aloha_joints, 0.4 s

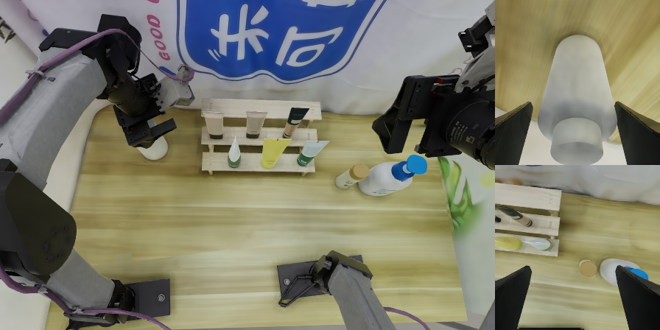R joints -29 63 85 -66 -22 -20, 244 -306 326, 77 0 -63, 1 -100 1, 87. L joints -12 113 97 -68 9 60, 375 160 112, 6 -17 -98, -95 -31 -1, 83. Camera 85 -20 663, 31 -9 -95, -11 -99 6
[-0.205, 1.974, 1.691, -1.193, 0.149, 1.050, 0.96, -0.515, 1.094, 1.490, -1.152, -0.389, -0.353, 0.99]

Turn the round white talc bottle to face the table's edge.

[-0.203, 1.955, 1.654, -1.181, 0.149, 1.045, 0.95, -0.515, 1.094, 1.490, -1.152, -0.389, -0.353, 1.00]
